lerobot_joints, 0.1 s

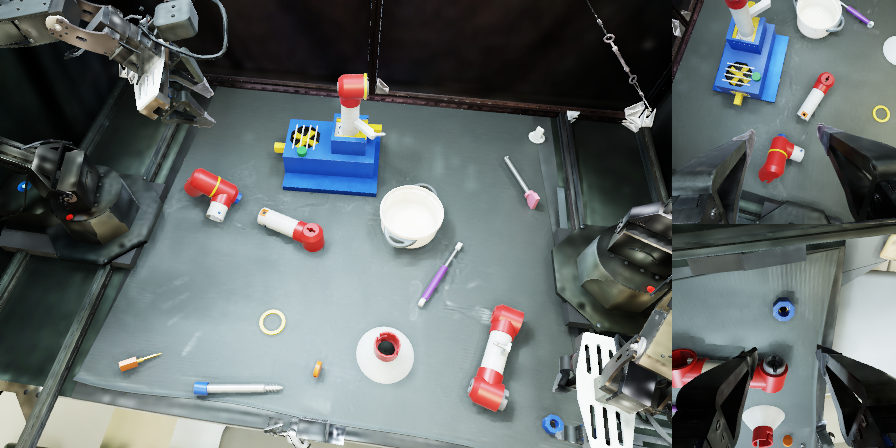R joints 64 -9 42 -2 52 -108, -249 -341 80, -5 4 -100, -99 9 5, 54. L joints 16 -45 39 3 57 -3, 84 230 265, 20 -59 -78, -95 -32 0, 59. Camera -426 -59 777, 53 9 -84, 15 -99 -2
{"right_j1.pos": 64.4, "right_j2.pos": -9.0, "right_j3.pos": 41.9, "right_j4.pos": -2.3, "right_j5.pos": 52.3, "right_j6.pos": -108.0, "right_grip.pos": 87, "left_j1.pos": 16.1, "left_j2.pos": -45.0, "left_j3.pos": 39.2, "left_j4.pos": 2.7, "left_j5.pos": 57.3, "left_j6.pos": -3.0, "left_grip.pos": 93}

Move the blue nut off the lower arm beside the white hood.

{"right_j1.pos": 66.9, "right_j2.pos": -6.0, "right_j3.pos": 41.1, "right_j4.pos": -1.2, "right_j5.pos": 53.5, "right_j6.pos": -110.8, "right_grip.pos": 87, "left_j1.pos": 16.1, "left_j2.pos": -45.0, "left_j3.pos": 39.2, "left_j4.pos": 2.7, "left_j5.pos": 57.3, "left_j6.pos": -3.1, "left_grip.pos": 94}
